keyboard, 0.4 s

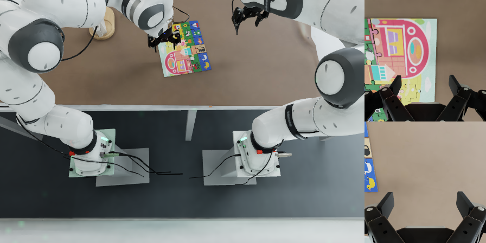R 291 734 702, 1 100 1, 98 -1 20, 87. L -73 846 667, -1 100 -2, -98 -1 -19, 87. Camera 913, 1 94 33, 100 -1 0

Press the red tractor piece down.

L> a11 r2 w3 x1
